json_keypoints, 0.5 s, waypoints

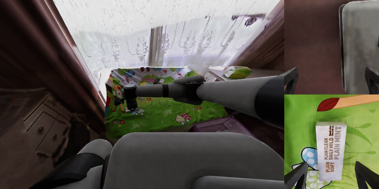R 412 136 39, 0 1 -100, 96 27 1, 63. L 90 291 -298, 21 -1 -98, -6 -100 0, 89. Base. Camera 63 59 535, 69 0 -72, 0 -100 0
{"right": {"points": [411.7, 135.1, 158.9, 372.3, 125.2, 38.7, 452.0, 147.1, 39.2]}, "left": {"points": [64.6, 292.0, -180.6, 86.5, 236.4, -298.2, 92.9, 345.7, -297.7]}, "base": [0.0, 0.0, 0.000]}

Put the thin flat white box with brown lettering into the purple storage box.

{"right": {"points": [412.2, 134.6, 146.3, 374.8, 126.0, 26.1, 450.6, 144.4, 26.5]}, "left": {"points": [62.4, 292.0, -181.0, 85.9, 236.3, -298.2, 92.2, 345.5, -297.8]}, "base": [0.0, -0.1, -0.001]}
